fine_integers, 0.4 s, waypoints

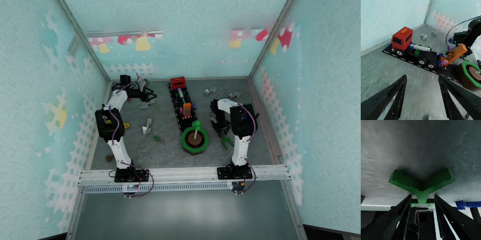R 245 -271 14, -46 -21 -86, 41 -91 1, 43. L 480 178 165, 29 -84 -45, -83 -46 31, 59. Camera -148 6 953, 48 0 -88, -2 -100 -1
24495,-27052,1415,28611,6114,-7760,4261,48000,17808,16549,19769,-9310,9380,5934

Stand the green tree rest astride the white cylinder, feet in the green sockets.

24638,-26911,2642,28651,6121,-7712,0,48000,17808,16549,19769,-9310,9381,6024
